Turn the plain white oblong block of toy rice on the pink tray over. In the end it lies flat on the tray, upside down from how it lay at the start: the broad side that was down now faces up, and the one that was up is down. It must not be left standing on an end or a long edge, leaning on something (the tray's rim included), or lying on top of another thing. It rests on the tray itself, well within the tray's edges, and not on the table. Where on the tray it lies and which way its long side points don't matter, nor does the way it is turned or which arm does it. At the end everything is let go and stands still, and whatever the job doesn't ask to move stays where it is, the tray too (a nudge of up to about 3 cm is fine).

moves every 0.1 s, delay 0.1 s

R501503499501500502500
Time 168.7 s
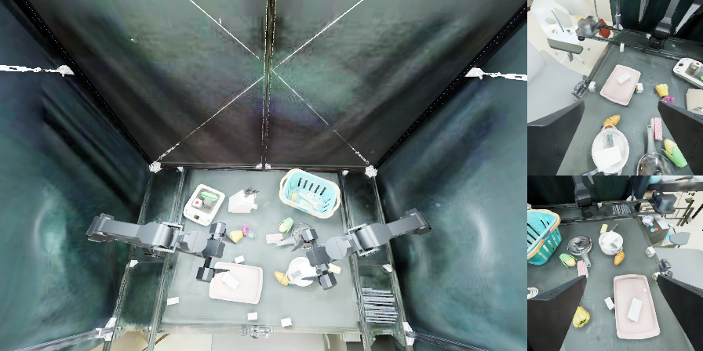C563 R476709277575564485482498402085 L533707269426564477469500595087

R504512496502502506500
R507524491504503512500
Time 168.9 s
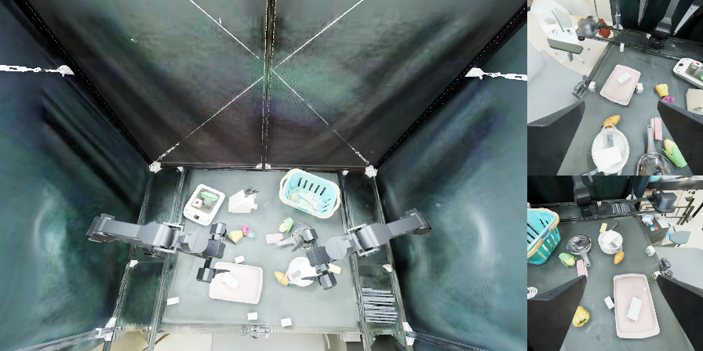C563 R476709277575565485482498402085 L533707269426564477469500595086

R508536487507505518500
R508546484509507523500
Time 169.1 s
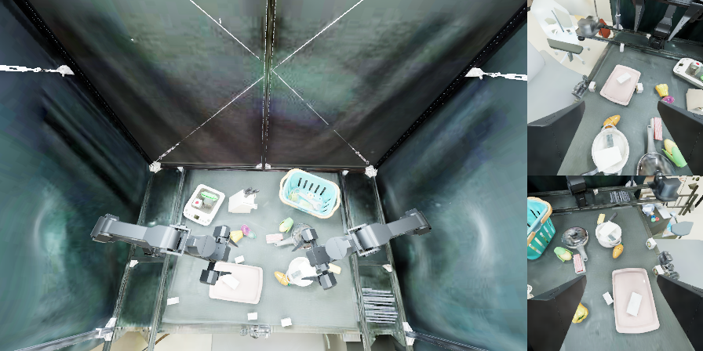C563 R478716274566573485479499402085 L533707269426564477469500595086

R505553483511509527500
R501558482512510529500
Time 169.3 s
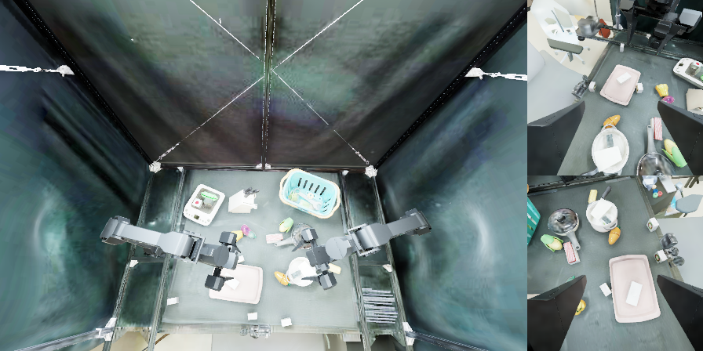C563 R479723272556582486475501403085 L533707269426564477469500595086

R496559482513511530500
R491558483514511530500
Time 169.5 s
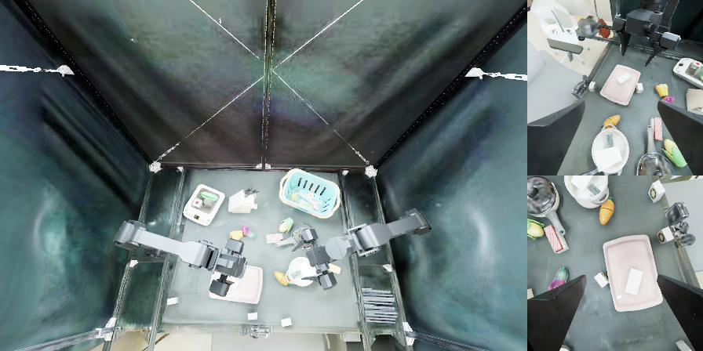C563 R479738267532594492467503406085 L533707269426564476469500595086

R487554485514511529500
R485549488512511528500
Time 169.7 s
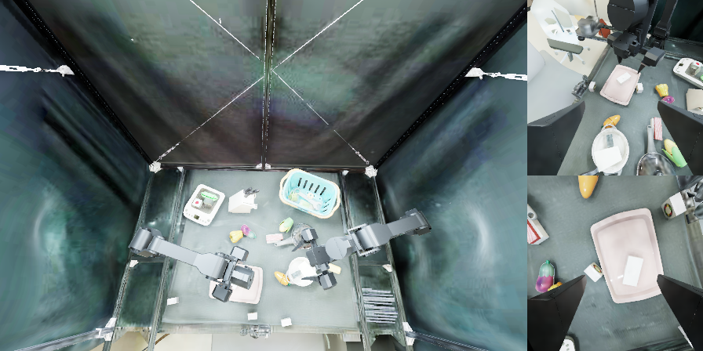C563 R477750264511599499459504409085 L533707269426564477469500595086

R484542491511510525500
R485533493509508520500
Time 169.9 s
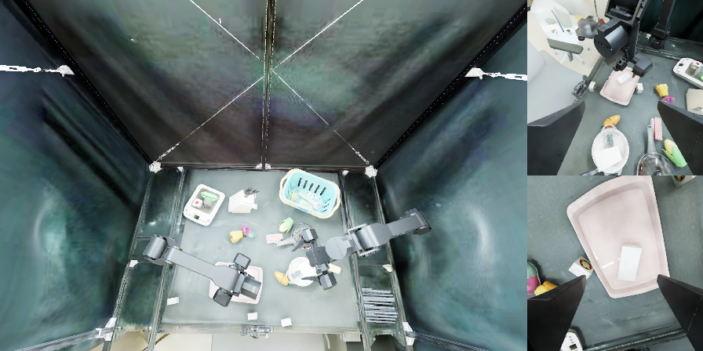C563 R474759261492599507451503413085 L533707269426564476469500595086

R488524495507506515500
R493513498505504509500
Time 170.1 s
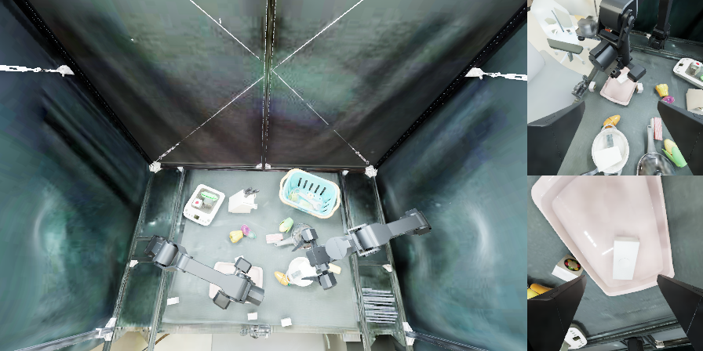C563 R471765260482597513447502415085 L533707269426564477469500595086

R497505499502502504500
hold
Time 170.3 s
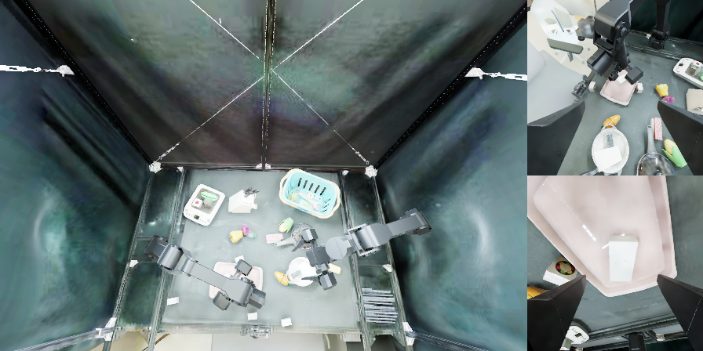C563 R470768260475595517445501417085 L533707269426564477469500595086

hold
hold
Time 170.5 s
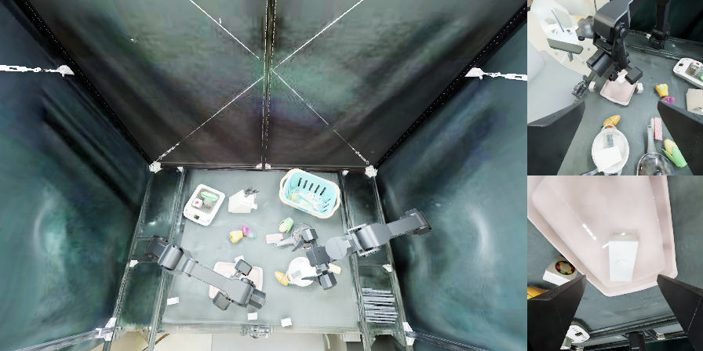C563 R470768260475595518445501417085 L533707269426564476469500595086

hold
R501501500501500501471
R500503499501500502471
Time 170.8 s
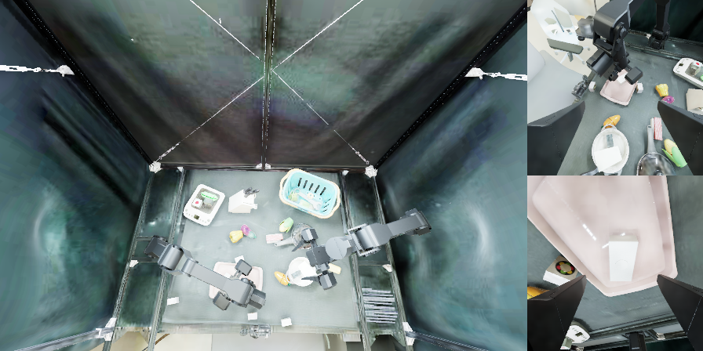C563 R470768260475595518444501417078 L533707269426564476469500595086

R499507499502500503485
R500510499502500504506
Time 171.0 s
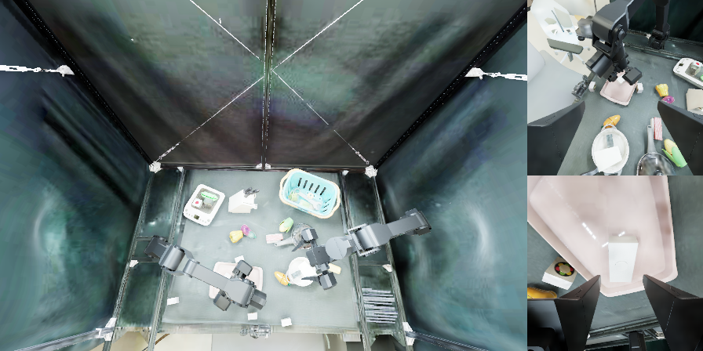C563 R470769259474595518444500417053 L533707269426564476469500595086

R500513500502500504500
R500514499502500503500
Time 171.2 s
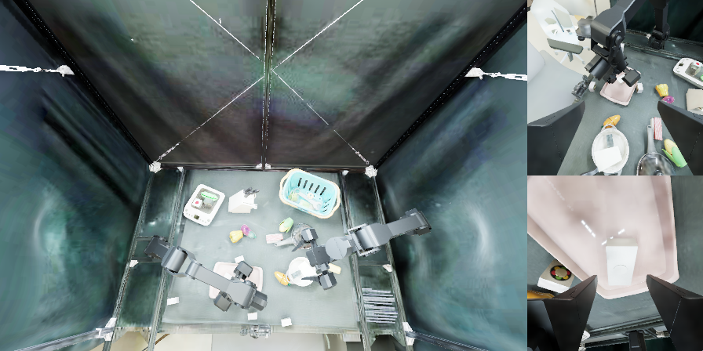C563 R470771259471594520444500417057 L533707269426564476469500595086

R499514500502500504500
R500514500502500504500
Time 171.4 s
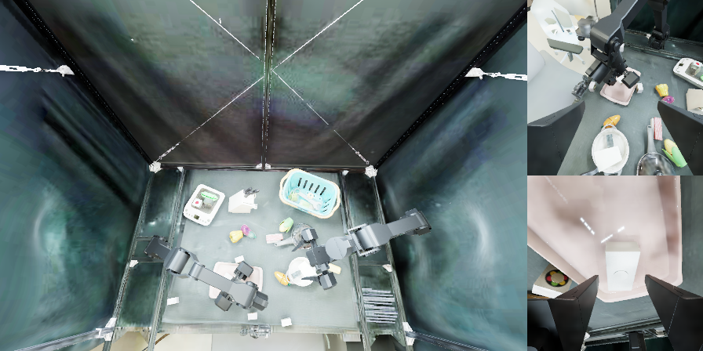C563 R470774259469593521444500417055 L533707269426564476469500595086

R500510500502500503500
R500507500502500503500
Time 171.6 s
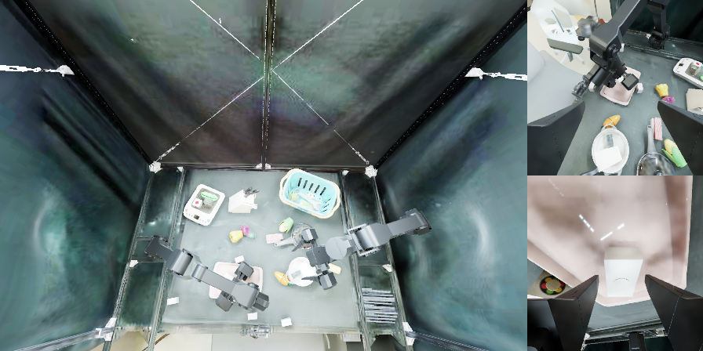C563 R470776259467592522444499417055 L533707269426564476469500595086

R500503501501500502460
R499501501500500501460
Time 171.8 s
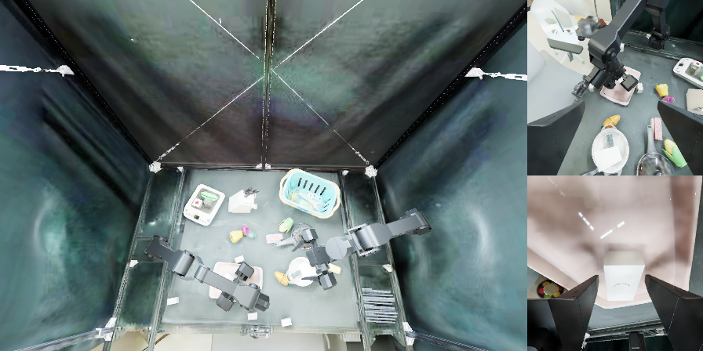C563 R470778259465591523444499417048 L533707269426564476469500595086

R500500500500500500460
R500500500500500500468
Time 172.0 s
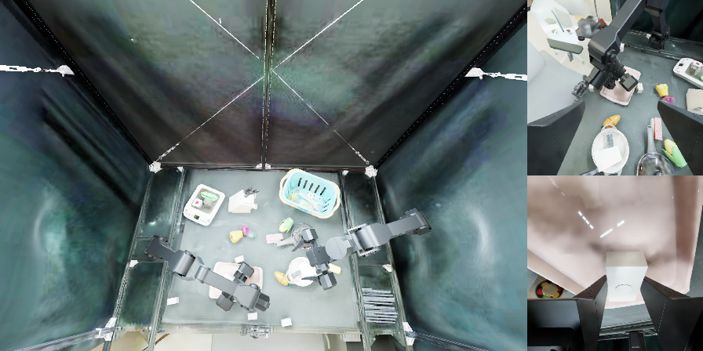C563 R470778259464590523444499417033 L533707269426564476469500595086

R500500500500500500468
R499500500500500500468
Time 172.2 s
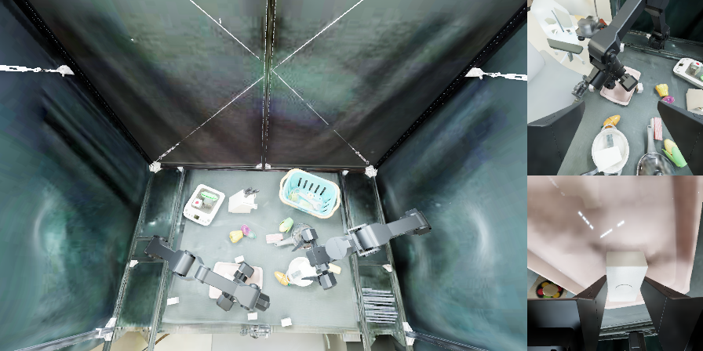C563 R470778259464591523444499417033 L533707269426564476469500595086

R500494500498499497490
R500488500496500494490
R500491500497500495490
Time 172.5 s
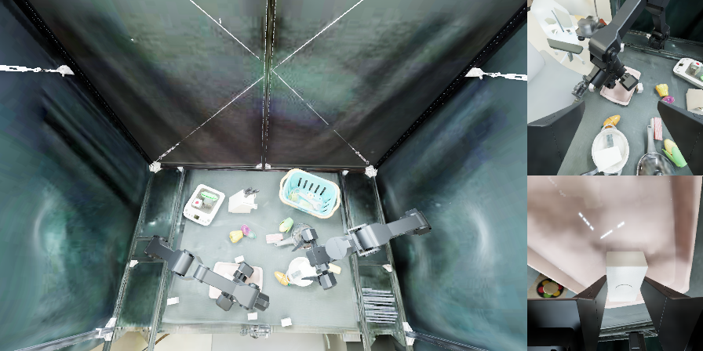C563 R470777259467592522444499417033 L533707269426564476469500595086

R500492500495500492490
R500491499491500487490
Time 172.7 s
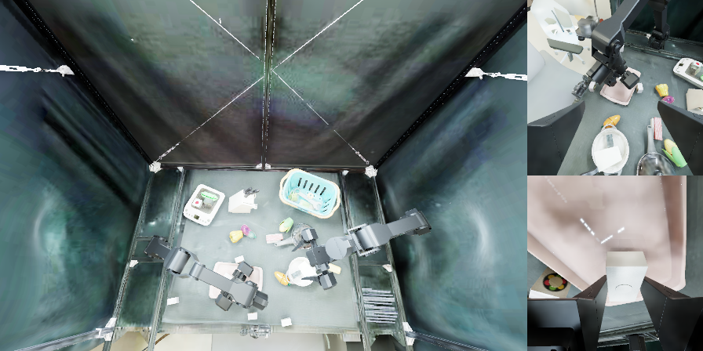C563 R469775260470593520444500417033 L533707269426564476469500595086

R501490499488500483490
R501492499488500483490
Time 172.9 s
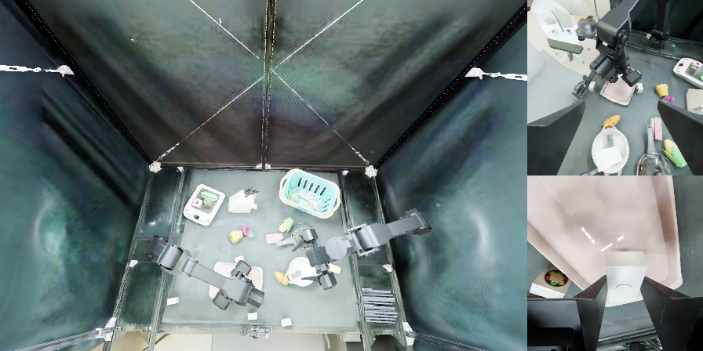C563 R470773259480597513444499417033 L533707269426564476469500595086

R500493499488500483490
R500494499489500483490
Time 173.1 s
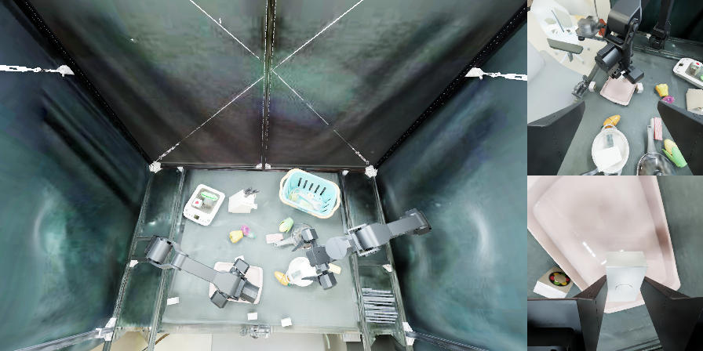C563 R470771259492600504444499417033 L533707269426564476469500595086

R500496499489500483490
R500498499488500483490
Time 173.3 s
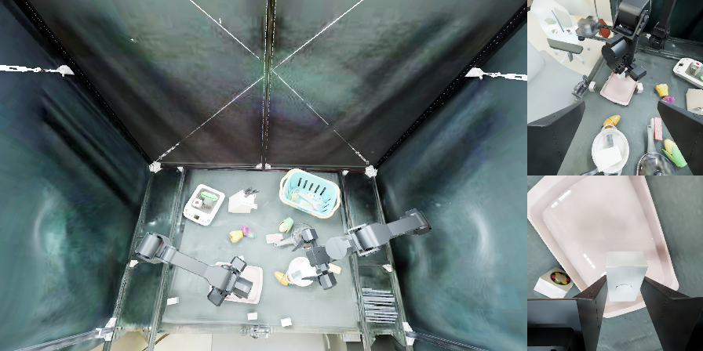C563 R470770259503600497444499417033 L533707269426564476469500595086

R500499499488500483490
R500499500489500483490
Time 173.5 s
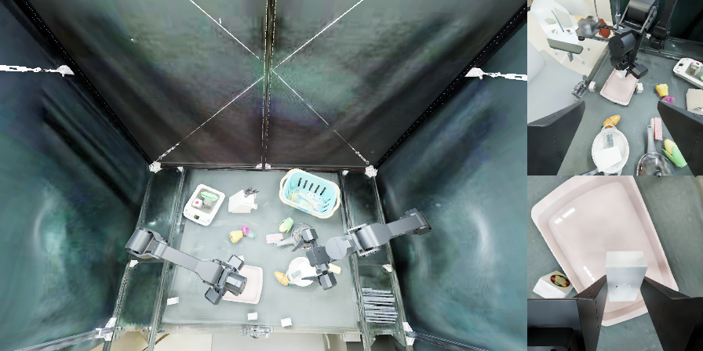C563 R469770259515598488444499417033 L533707269426564476469500595086

R500499500489500483490
R499499500488500483490
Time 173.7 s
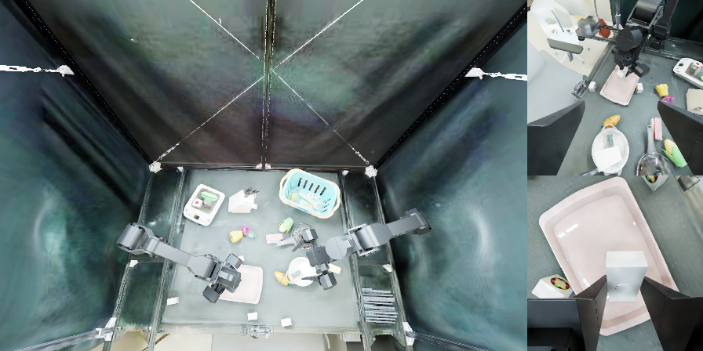C563 R469769259527595481444499417033 L533707269426564476469500595086

R499499499488500483490
R499499499489501483490
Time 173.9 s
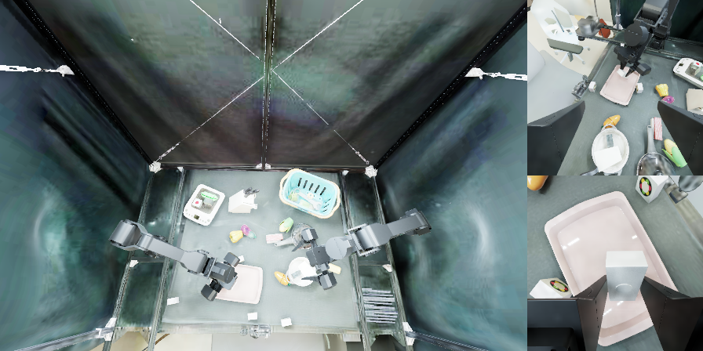C563 R469769259538589473444499417033 L533707269426564476469500595086

R500499500489500482490
R499499500488500482490
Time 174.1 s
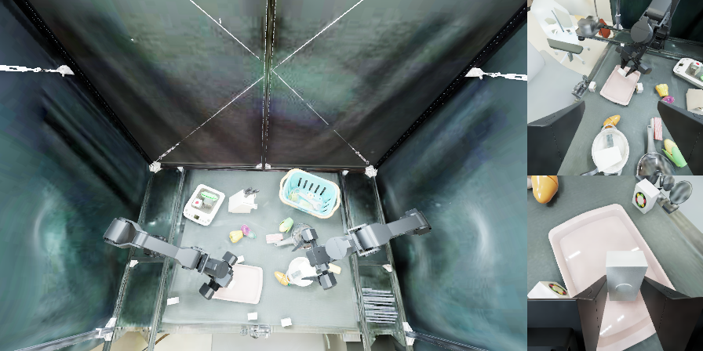C563 R469769259545583468444499417033 L533707269426564476469500595086

R499500500488500483490
R499500499489501484490
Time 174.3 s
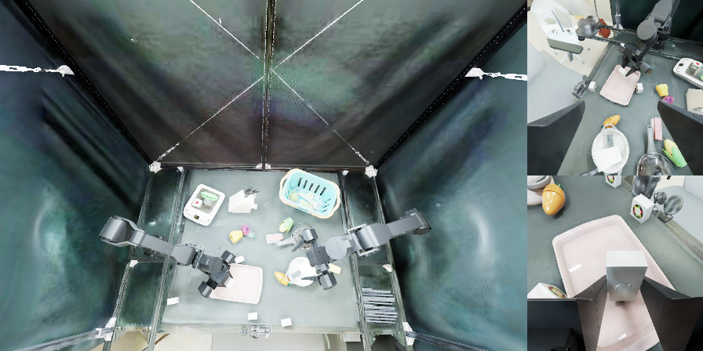C563 R469769259555574462443500418033 L533707269426564476469500595086

R499500500489500483490
R499500500488500483490
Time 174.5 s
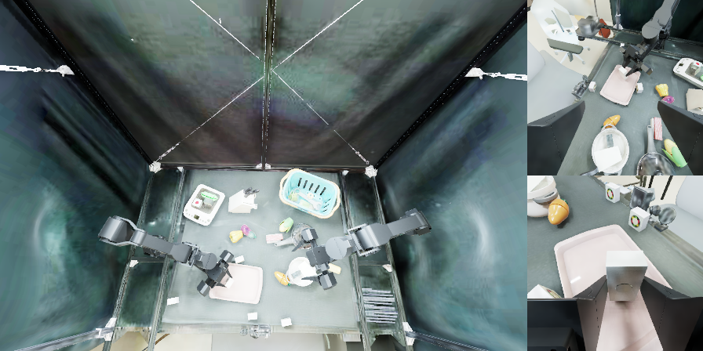C563 R468769259565561455443500418033 L533707269426564476469500595086

R499501500491500487490
R499501500493500491490
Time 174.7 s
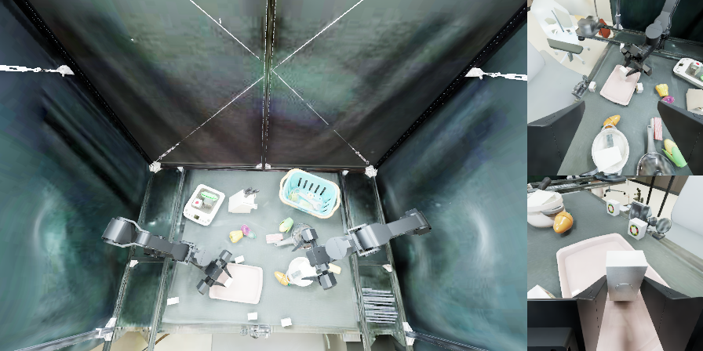C563 R468769259571550450443499418033 L533707269426564476469500595086

R499504499497500496490
R499505500
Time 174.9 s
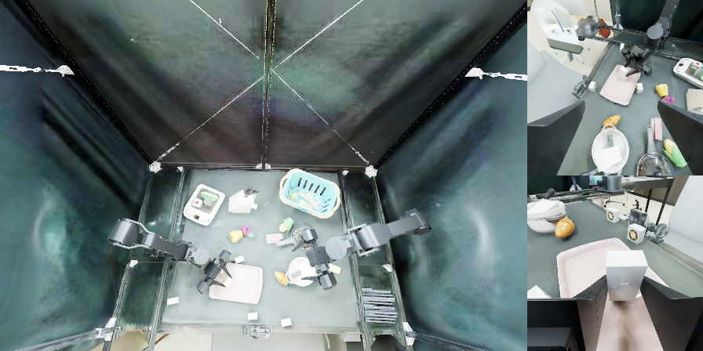C563 R468769259573545449443500418033 L533707269426564476469500595086

R500505500
R500504501
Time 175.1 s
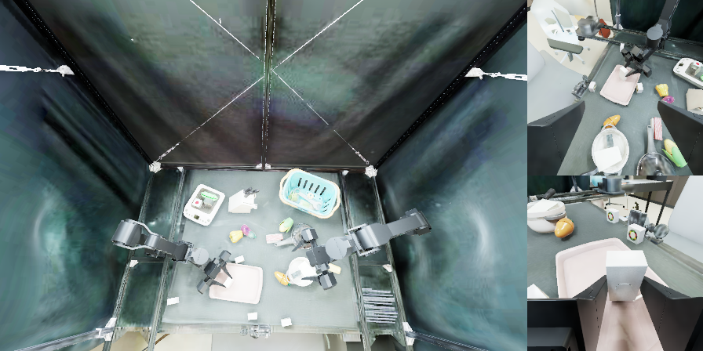C563 R468770259574543449443499418033 L533707269426564476469500595086

hold
hold
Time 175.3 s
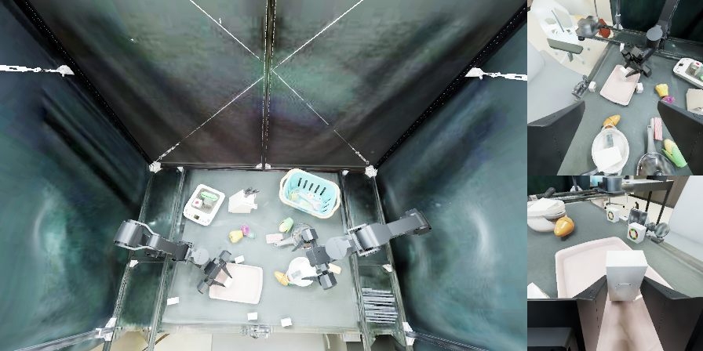C563 R468771259574543449444499417033 L533707269426564476469500595086

hold
hold
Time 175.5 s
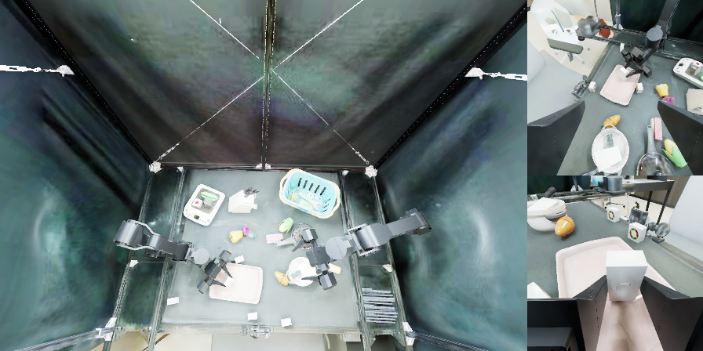C563 R468771259574543449444499417033 L533707269426564476469500595086

R499500500500500500524
R499499500500500500524
R500499499502500503523
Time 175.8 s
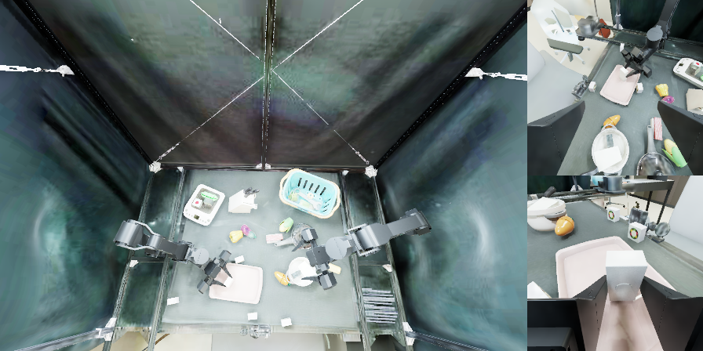C563 R468771259574543449444499417043 L533707269426564476469500595086

R501499499504500506500
R501500500507500510500
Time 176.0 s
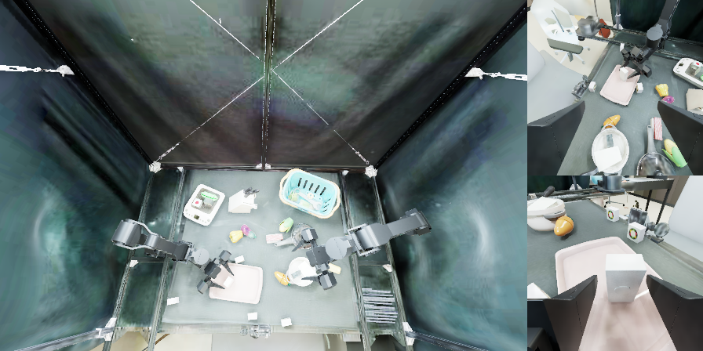C563 R468771259573546449443499418057 L533707269426564476469500595086

R500501500510500514500
R501501500511500516500
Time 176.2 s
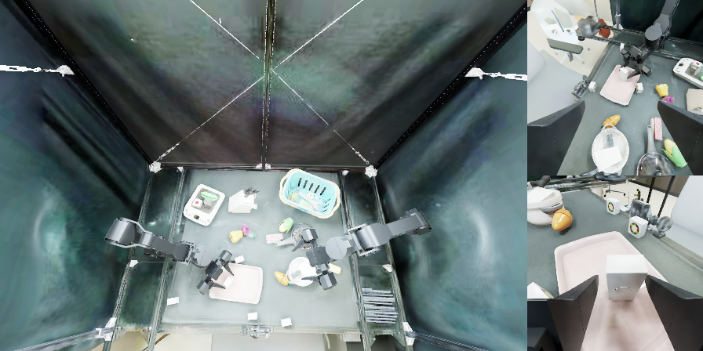C563 R468771259569554452443499418055 L533707269426564476469500595086

R501500499511500517500
R501500500511500516500
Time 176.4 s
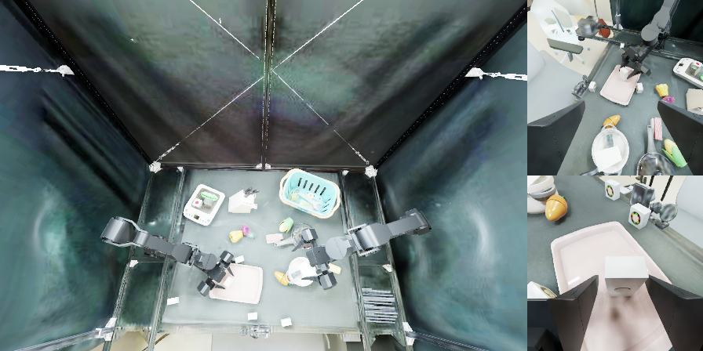C563 R468771259562566457444499417055 L533707269426564476469500595086

R500500500511500516500
R500501500511500516500
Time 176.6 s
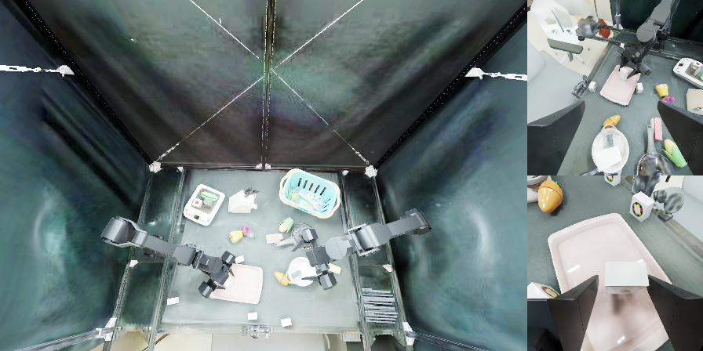C563 R469771258554575462443499418055 L533707269426564476469500595086

R501500500511499517500
R501500499512500516500
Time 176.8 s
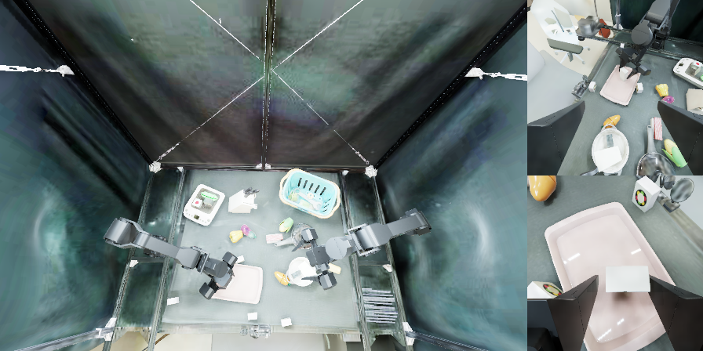C563 R469771259544584468444499417055 L533707269426564476469500595086

R500501499512500516500
R500501500511500516500
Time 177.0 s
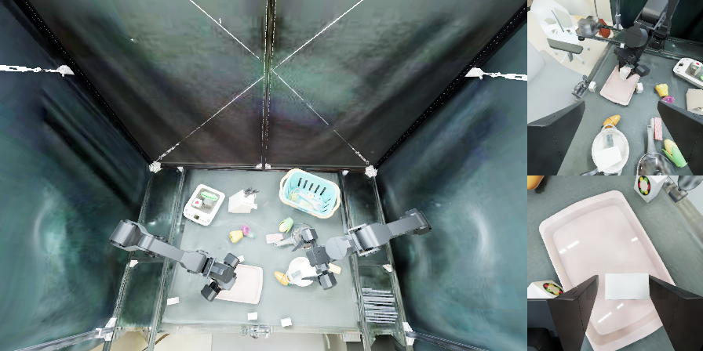C563 R469771258537589473444499417055 L533707269426564476469500595086

R500500500511500517500
R500500500511499517500
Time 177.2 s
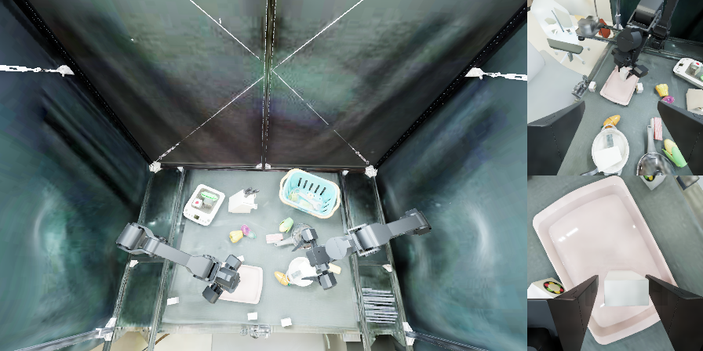C563 R469772258527594481443500418055 L533707269426564476469500595086

R500500499511500516500
R500501500511500516500
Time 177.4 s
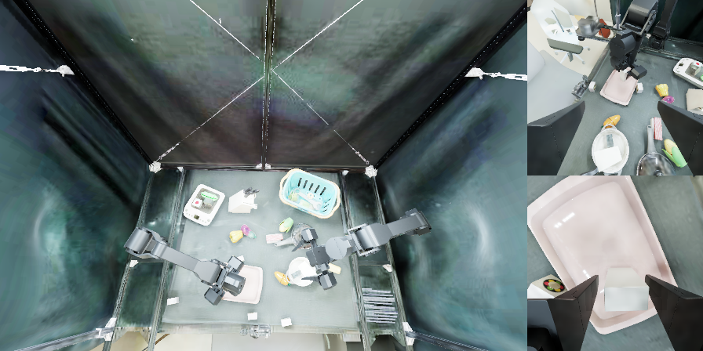C563 R469772258515598488443499418055 L533707269426564476469500595086

R500500500511500516500
R499500500511499516500
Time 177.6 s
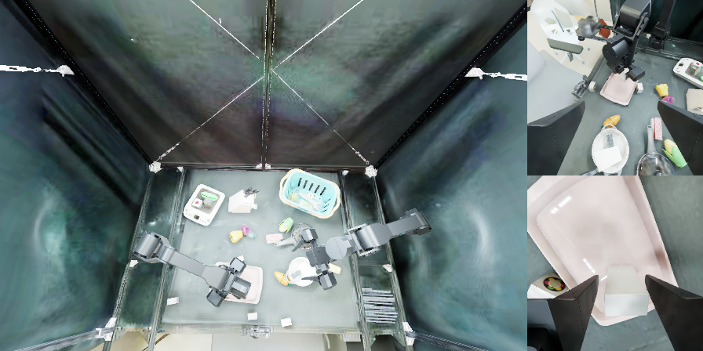C563 R469772258501600498443499418055 L533707269426564476469500595086

R499500501512499517500
R499500501511500517500
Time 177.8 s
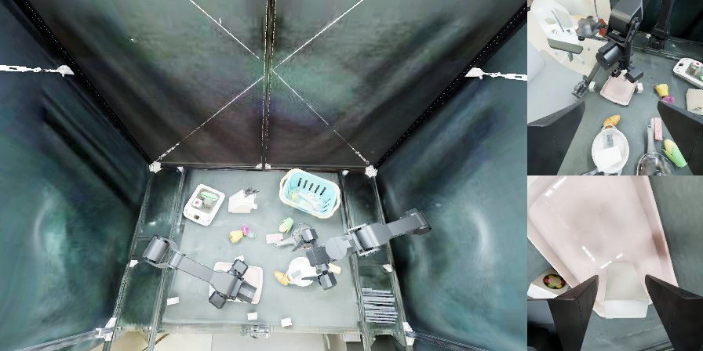C563 R469772258490599505444499417055 L533707269426564476469500595086

R499500501511500517500
R499500500509500513500
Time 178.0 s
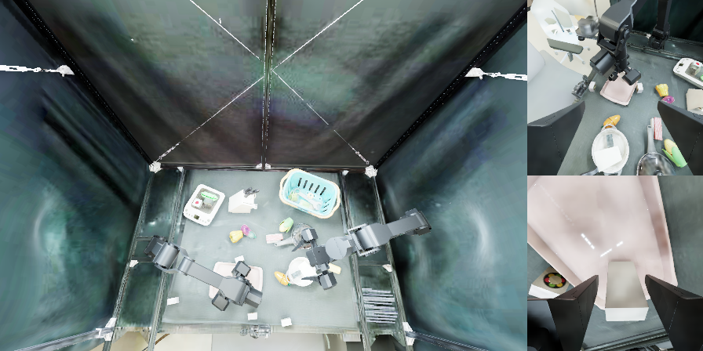C563 R470773258478597513444499417055 L533707269426564476469500595086

R499500500507500509500
R499500501503500504500
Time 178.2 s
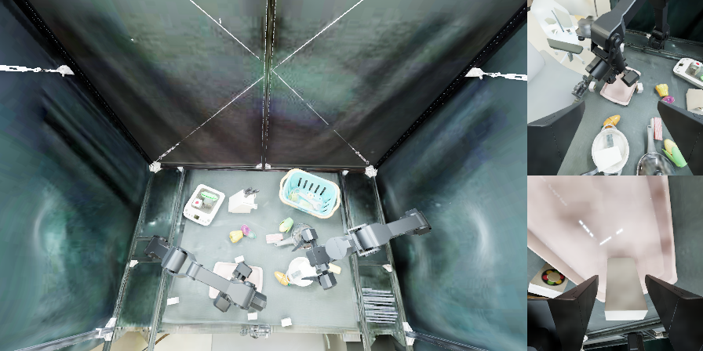C563 R469773258470593519444499417055 L533707269426564476469500595086

hold
hold
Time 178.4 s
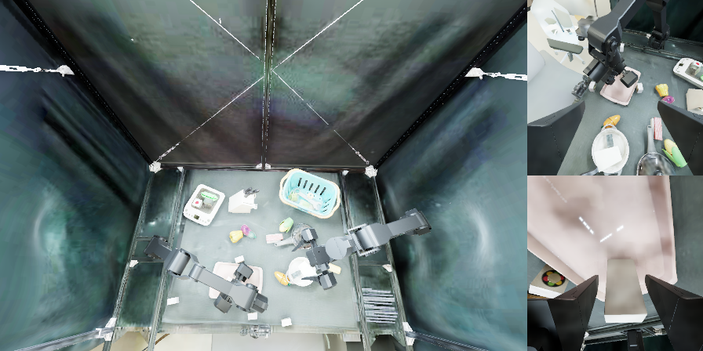C563 R469773258468593520444499417055 L533707269426564476469500595086

hold
hold
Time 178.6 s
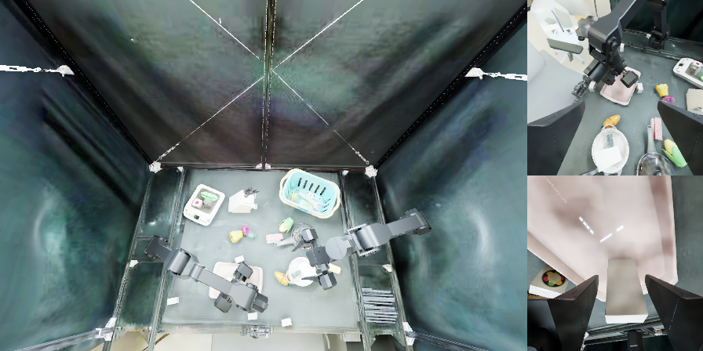C563 R469773258468593520444499417055 L533707269426564476469500595086

R500499500500500500460
R500500500500500500460
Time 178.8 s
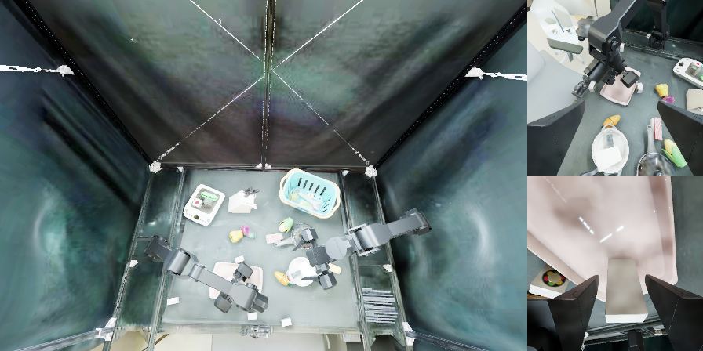C563 R469773258468593520444499417048 L533707269426564476469500595086

R500500500500500500460
R499500500500500500468
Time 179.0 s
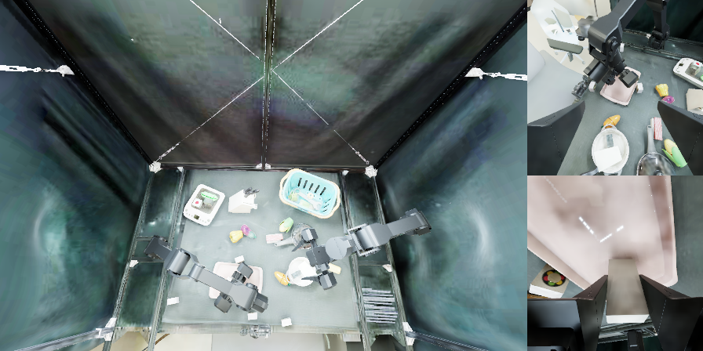C563 R469773258468593520444499417033 L533707269426564476469500595086

R500500500500500500468
R500500500500500500468
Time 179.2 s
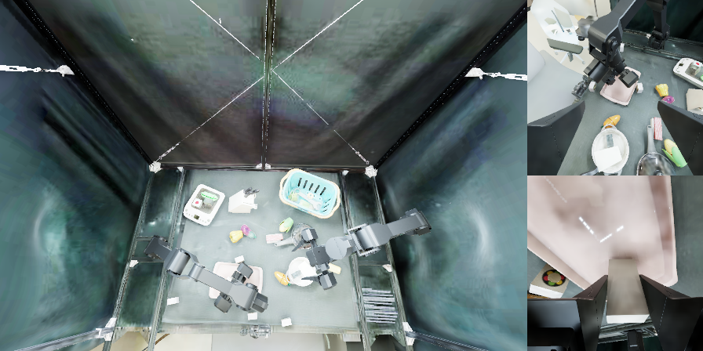C563 R469773258468593520444499417033 L533707269426564476469500595086

R500498499498500497490
R500496499496500494490
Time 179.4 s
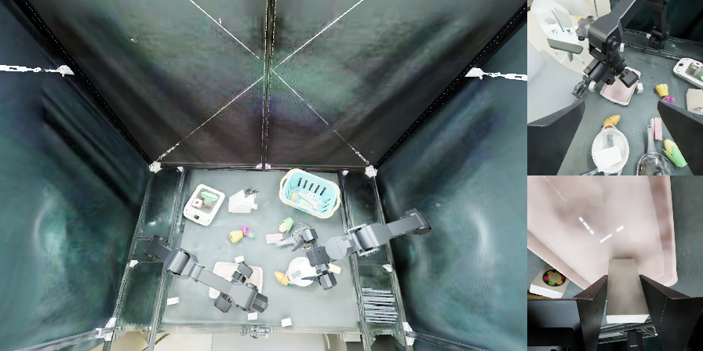C563 R469773258469593520444499417033 L533707269426564476469500595086

R501495499493500489490
R502496499490500486490
